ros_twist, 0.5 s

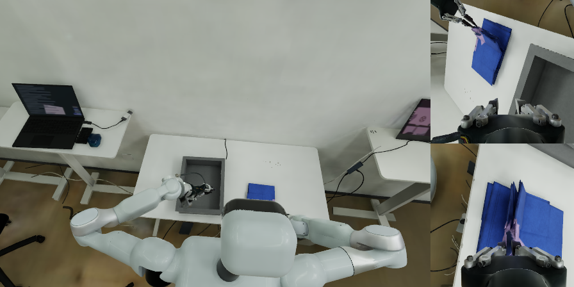R 364 -262 64, 43 31 -85, 88 9 47, 12. L 422 71 200, 33 -63 -71, -25 67 -70, 31. Camera -105 45 1452, 56 2 -83, 8 -100 2

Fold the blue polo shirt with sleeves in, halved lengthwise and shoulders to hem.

right_twist: {linear: {x: -0.010, y: 0.003, z: -0.028}, angular: {x: -0.05, y: -0.01, z: 0.01}}
right_gripper: {position: 0.000}
left_twist: {linear: {x: 0.000, y: 0.000, z: 0.000}, angular: {x: 0.00, y: 0.00, z: 0.00}}
left_gripper: {position: 0.030}
